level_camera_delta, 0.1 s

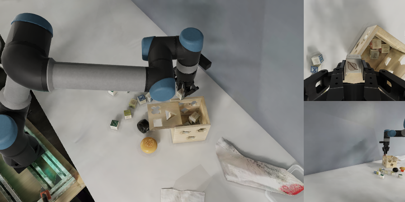R 123 893 614, -1 100 1, 63 1 -78, 28. Camera 1089, 0 85 53, 100 0 0

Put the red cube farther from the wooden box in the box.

R544502432500492500484
